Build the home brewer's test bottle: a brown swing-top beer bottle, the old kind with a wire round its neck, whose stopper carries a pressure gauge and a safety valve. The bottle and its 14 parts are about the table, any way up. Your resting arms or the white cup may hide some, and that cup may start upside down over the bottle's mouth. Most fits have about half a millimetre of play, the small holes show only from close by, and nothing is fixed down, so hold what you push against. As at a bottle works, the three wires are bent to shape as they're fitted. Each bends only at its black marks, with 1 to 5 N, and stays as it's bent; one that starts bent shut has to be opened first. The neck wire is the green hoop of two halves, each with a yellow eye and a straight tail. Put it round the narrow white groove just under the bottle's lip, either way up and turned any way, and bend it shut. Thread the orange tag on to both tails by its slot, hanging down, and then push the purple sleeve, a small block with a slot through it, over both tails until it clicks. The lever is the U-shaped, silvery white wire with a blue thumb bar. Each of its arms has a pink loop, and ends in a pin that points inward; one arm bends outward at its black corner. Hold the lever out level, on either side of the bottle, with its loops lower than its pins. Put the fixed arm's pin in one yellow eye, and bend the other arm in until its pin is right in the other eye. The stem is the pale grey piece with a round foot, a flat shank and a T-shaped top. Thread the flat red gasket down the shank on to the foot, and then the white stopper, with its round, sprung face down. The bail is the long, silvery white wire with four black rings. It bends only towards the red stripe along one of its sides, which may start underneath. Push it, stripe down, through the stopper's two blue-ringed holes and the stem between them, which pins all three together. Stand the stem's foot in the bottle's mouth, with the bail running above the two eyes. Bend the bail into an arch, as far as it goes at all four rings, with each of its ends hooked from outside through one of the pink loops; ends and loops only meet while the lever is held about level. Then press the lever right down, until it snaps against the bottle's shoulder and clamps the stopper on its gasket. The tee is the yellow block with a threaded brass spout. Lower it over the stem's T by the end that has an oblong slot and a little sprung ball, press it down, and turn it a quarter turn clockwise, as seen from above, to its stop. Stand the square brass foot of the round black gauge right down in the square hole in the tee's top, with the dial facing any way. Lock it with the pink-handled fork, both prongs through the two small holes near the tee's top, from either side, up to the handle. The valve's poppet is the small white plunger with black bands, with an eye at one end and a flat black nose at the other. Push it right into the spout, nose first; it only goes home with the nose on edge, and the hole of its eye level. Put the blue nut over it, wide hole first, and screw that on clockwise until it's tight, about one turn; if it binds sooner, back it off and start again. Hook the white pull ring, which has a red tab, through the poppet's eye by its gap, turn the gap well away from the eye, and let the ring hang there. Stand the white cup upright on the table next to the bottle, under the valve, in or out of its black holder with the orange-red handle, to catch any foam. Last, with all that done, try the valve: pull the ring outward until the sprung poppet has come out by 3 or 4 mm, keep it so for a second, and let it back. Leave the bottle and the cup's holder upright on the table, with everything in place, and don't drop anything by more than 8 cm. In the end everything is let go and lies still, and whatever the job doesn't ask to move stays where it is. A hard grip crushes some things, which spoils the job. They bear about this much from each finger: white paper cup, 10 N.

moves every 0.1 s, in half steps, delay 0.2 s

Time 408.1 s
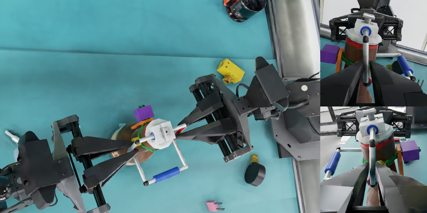C565 R561638275407502463464520591012 L546637269592484535532481407013

hold
hold
hold
hold
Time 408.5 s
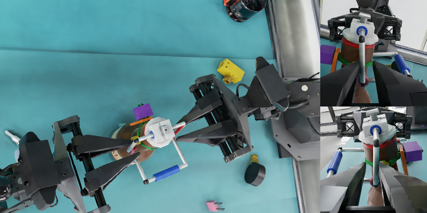C565 R561638275407502463464520591012 L546637269592484535532481407013

hold
hold
hold
hold
